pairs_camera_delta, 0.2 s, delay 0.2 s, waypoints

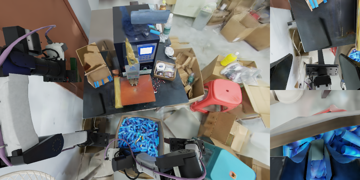R -81 428 687, -53 28 80, 11 -91 39, 23. L -311 -53 481, 3 -9 100, 100 3 -3, 87. Camera 728, -3 -39 -92

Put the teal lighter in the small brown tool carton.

R: position x=+9 y=-16 z=-37 rotation rx=-0.6 ry=+0.6 rz=-1.6 grip=-7 | L: position x=+0 y=+0 z=+0
